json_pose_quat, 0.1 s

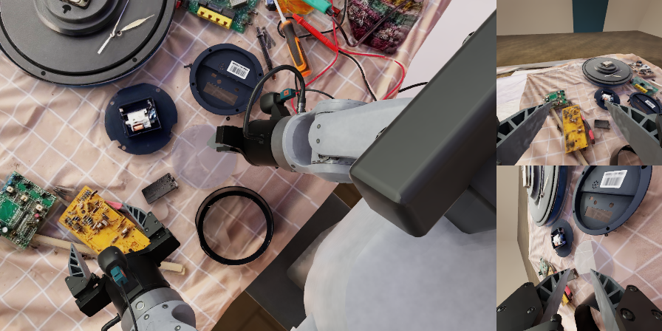R 253 -4 69, 55 36 -75, -58 -48 -66, 31. L 265 198 208, 82 -11 -57, -13 -99 0, 83. Camera 87 112 1139, 11 -11 -99, -73 -68 0
{"right": {"position": [0.253, -0.004, 0.069], "rotation": [0.304, -0.840, 0.411, -0.179], "gripper": 0.031}, "left": {"position": [0.265, 0.198, 0.208], "rotation": [0.033, 0.883, -0.059, 0.465], "gripper": 0.083}}

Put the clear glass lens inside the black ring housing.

{"right": {"position": [0.255, 0.007, 0.063], "rotation": [0.316, -0.830, 0.431, -0.163], "gripper": 0.030}}
